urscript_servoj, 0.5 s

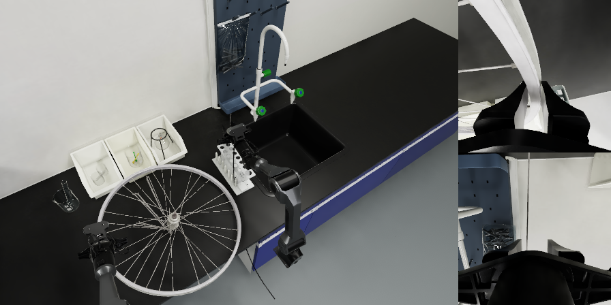R joints -7 111 -66 0 -37 -1, 553 -380 221, 99 -13 0, 13 99 0, 41. L joints -5 87 -58 15 35 -6, 377 304 133, 61 7 -79, 13 97 19, 14. Camera -236 142 1235, 51 -34 -79, -56 -83 0
servoj([-0.1200, 1.9328, -1.1464, -0.0050, -0.6506, -0.0096]) # right
rq_move(132) # right
servoj([-0.0901, 1.5228, -1.0095, 0.2657, 0.6188, -0.1074]) # left
rq_move(212) # left

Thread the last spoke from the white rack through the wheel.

servoj([-0.1203, 1.9385, -1.1512, -0.0051, -0.6457, -0.0096]) # right
rq_move(147) # right
rq_move(228) # left
